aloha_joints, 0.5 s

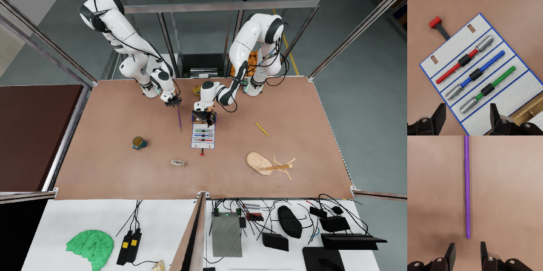R joints 58 -9 -7 -162 -2 153 41, 226 -241 87, 0 0 -100, 20 -98 0, 35. L joints -77 24 28 -114 1 146 -11, 447 36 151, 27 -5 -96, -66 -74 -15, 58. Camera 859 38 1039, -33 -2 -94, 0 100 -2
[-1.345, 0.414, 0.489, -1.989, 0.026, 2.554, -0.190, 0.65, 1.007, -0.163, -0.121, -2.827, -0.033, 2.665, 0.715, 0.39]

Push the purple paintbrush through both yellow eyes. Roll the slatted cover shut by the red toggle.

[-1.361, 0.638, 0.581, -1.815, 0.014, 2.636, -0.528, 0.66, 1.007, -0.163, -0.121, -2.827, -0.033, 2.665, 0.715, 0.39]
